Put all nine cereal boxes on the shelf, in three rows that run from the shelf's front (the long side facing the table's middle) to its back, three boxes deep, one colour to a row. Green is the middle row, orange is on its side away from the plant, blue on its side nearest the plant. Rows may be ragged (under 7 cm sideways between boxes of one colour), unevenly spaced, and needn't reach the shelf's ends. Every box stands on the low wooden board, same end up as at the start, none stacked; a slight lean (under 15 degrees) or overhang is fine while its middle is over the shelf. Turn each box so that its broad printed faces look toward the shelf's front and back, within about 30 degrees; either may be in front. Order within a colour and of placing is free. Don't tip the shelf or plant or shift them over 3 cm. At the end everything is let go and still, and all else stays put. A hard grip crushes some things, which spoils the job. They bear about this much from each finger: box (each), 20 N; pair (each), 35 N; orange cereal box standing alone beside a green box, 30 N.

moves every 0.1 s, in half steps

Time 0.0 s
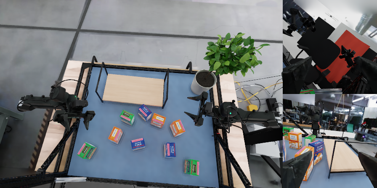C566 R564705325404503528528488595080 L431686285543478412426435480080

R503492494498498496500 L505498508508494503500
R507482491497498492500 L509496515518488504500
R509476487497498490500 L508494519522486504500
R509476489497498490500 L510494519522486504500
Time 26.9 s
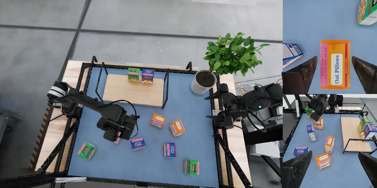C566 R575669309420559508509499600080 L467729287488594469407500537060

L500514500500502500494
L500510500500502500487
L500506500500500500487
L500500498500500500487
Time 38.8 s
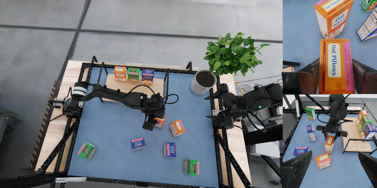C566 R575669309419559508509499600080 L531728310557579478464500407040

L500470500
L498472500
L498472500500498500507
L500466500
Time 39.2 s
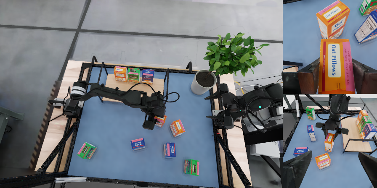C566 R575669309419559508509499600080 L531723310557579478464501407040

L500466500
L500468502
L500468500
L498478500
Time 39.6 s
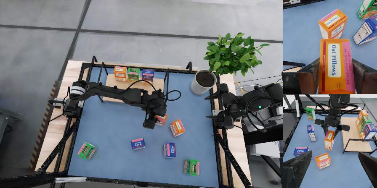C566 R575669309419559508509499600080 L531717310557579479464501407040

L500486500
L500496502
hold
hold
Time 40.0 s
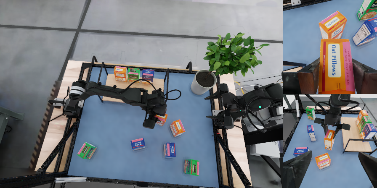C566 R575669309419559508509499600080 L531716310558579479464501407040

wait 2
L495498514
L478494548500498502500
L455488597502492502500
L428484634504488502500
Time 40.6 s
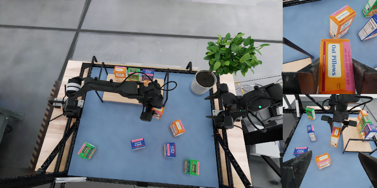C566 R575669309420559508509499600080 L527715319557580480467500406040

L400484652502486502500
L376490654500486502500
L357494642500484502500
L347502621500484502500
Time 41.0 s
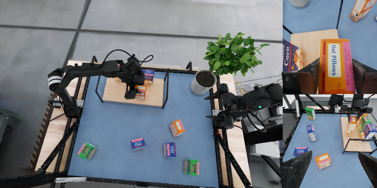C566 R575669309420559508509499600080 L504712350558580486477500403040

L351506595500484500500
L362510568500484498500
L382514544500486498500
L413512527500490498500
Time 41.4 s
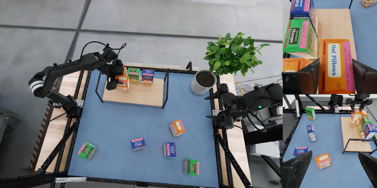C566 R575669309420559508509499600080 L474713366560580493489500401040

L449508512
L480504504
L496500500
hold
